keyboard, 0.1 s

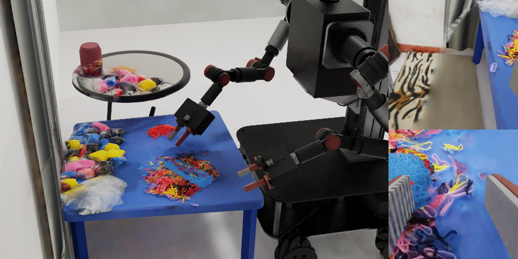R -72 1050 1743, -62 64 -44, -58 0 82, 42. L 156 977 1380, -91 37 -17, -18 -1 98, 70. Camera 1118, 0 50 87, 100 0 0

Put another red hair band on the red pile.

R> d7 s27 q6 x1
